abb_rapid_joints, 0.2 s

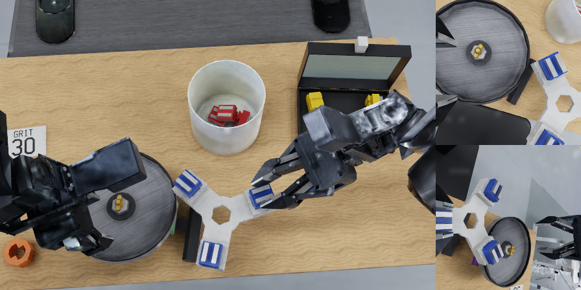R joints -18 -46 36 -105 -11 10 73, 338 -101 192, -23 77 -59, 96 27 -2, 28. L joints -62 54 -76 -130 72 78 5, 314 145 190, 10 -23 -97, -95 -30 -3, 57. Camera 121 -14 895, 39 -3 -92, -7 -100 0
T_ROB_R: MoveAbsJ [-17.6,-46.0,36.1,-104.7,-10.8,10.2,73.1], vmax, fine, tool0;
T_ROB_R: g_MoveTo 27.6;
T_ROB_L: MoveAbsJ [-62.3,54.1,-76.2,-130.1,72.2,78.0,4.8], vmax, fine, tool0;
T_ROB_L: g_MoveTo 57.3;

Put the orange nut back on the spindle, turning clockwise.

T_ROB_R: MoveAbsJ [-21.3,-40.4,38.2,-103.7,-8.5,13.3,73.7], vmax, fine, tool0;
T_ROB_R: g_MoveTo 0.0;
T_ROB_L: MoveAbsJ [-59.7,59.4,-73.2,-130.5,78.2,76.5,10.9], vmax, fine, tool0;
T_ROB_L: g_MoveTo 57.6;
